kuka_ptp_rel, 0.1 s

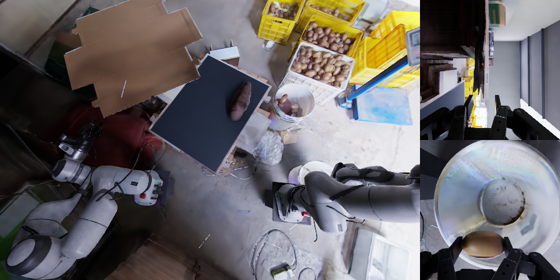R joints -75 21 1 -158 -38 169 -93, 106 -755 309, -14 9 -99, 81 -56 -17, 70. L joints -5 -62 97 -158 -35 131 40, 299 724 623, 94 -35 3, -3 0 100, 40. Camera 24 10 1466, 26 6 -96, 10 -99 -4

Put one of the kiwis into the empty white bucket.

R: PTP_REL {A1 1.22, A2 1.61, A3 -1.86, A4 0.14, A5 -1.77, A6 2.39, A7 1.37}
R: GRIP(69.6)
L: GRIP(39.8)
